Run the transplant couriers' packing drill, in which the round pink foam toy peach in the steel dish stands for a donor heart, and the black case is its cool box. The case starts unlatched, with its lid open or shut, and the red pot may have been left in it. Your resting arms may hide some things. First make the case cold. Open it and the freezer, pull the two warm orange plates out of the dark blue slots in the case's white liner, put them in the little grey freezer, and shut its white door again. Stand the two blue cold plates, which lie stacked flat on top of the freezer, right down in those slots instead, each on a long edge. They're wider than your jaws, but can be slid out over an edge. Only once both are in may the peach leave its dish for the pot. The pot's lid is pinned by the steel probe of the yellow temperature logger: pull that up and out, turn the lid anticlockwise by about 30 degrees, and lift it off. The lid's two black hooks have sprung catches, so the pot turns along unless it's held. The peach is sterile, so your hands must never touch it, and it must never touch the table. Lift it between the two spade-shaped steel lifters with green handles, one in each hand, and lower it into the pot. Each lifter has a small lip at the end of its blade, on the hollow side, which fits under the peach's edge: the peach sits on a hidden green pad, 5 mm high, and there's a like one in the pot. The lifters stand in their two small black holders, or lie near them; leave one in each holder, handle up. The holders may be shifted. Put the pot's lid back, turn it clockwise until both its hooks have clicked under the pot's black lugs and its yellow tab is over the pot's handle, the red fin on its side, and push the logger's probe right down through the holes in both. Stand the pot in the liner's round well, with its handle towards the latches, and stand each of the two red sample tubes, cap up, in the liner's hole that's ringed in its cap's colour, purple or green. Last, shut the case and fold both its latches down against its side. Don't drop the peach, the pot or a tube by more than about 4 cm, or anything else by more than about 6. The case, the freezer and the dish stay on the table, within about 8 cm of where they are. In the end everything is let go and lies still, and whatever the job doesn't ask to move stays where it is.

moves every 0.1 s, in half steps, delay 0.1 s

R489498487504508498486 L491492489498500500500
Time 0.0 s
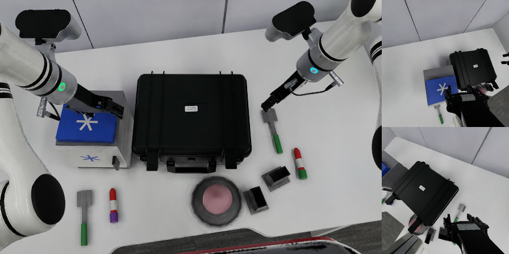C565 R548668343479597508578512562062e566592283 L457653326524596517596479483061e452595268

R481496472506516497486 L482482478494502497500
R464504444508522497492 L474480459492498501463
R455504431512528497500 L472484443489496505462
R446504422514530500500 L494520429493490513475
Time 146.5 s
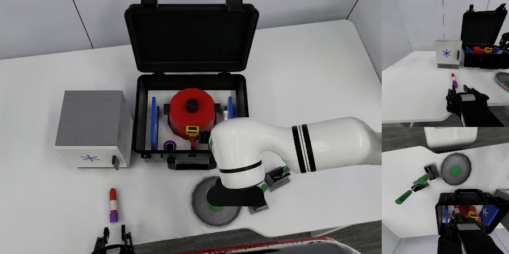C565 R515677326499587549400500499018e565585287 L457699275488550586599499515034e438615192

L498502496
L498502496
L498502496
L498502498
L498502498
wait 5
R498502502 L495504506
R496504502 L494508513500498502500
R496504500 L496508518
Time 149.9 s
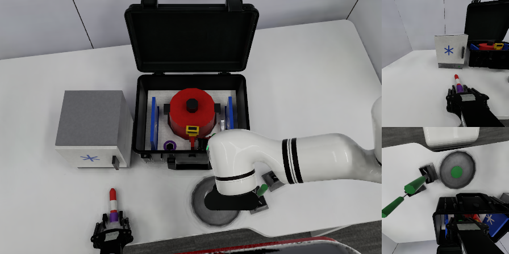C565 R514686326499587549400500499018e563591284 L454705284485550585599500517034e443618199

R500500500498500500509 L500500500500500500466
R500500500500502500506 L500500500500500500480
L500500500500500500482
L500500500500500500482
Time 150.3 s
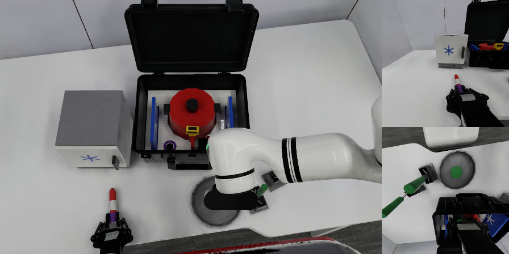C565 R514686326500587549400500499027e563591284 L454705284485550585599500517019e443618199

L500500500500500500482
R501482492
R500466482
R503438492 L500480500
R509418507 L500460500
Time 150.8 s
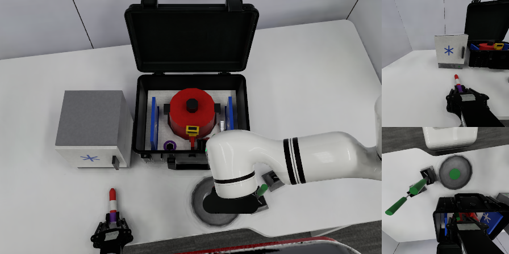C565 R514681323499587548400500499027e563588285 L454704285486550585599501516019e442617198

R515404544 L506448499494516515490
R518400570500498498500 L516442500486536533490
R521400581500500500522 L526440503483546540490
R520404577500502500522 L526448503483552544490
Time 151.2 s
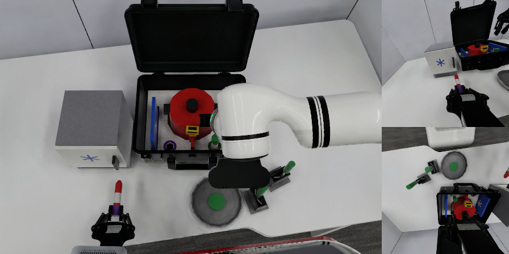C565 R515663332499588548400500498031e567577290 L458692286493553584598520496019e436613190

R518408572500502500513 L531448507485554543490e446478494
R516406572e505452509 L531446509487554543490e422484532
R516408572e499456506 L534446516489558543490
R519412568 L534446518491558543490
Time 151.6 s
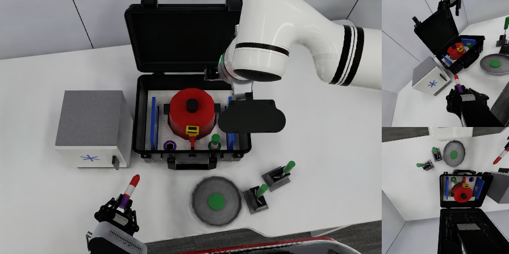C565 R518643346498588547400499498047e569566293 L465680289507561579574550455019e425608191

R515410566 L532446524495558546490
R513410566 L533446528497558546490
R512424556 L530448536499558548490
R509436545 L530450540501560548490
